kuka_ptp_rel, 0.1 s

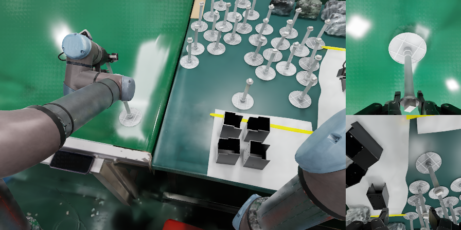R joints 44 -85 117 -156 -74 -21, 568 -585 215, 59 -20 -79, 32 95 0, 65. L joints 78 -69 105 -163 -82 -10, 727 325 163, 61 2 -79, -3 100 0, 28. Camera 9 8 880, 53 4 -85, 2 -100 -4

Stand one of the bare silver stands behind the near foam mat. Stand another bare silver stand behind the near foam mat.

R: PTP_REL {A1 0.06, A2 0.02, A3 0.00, A4 -0.04, A5 -0.04, A6 0.05}
R: GRIP(65.5)
L: GRIP(0.2)
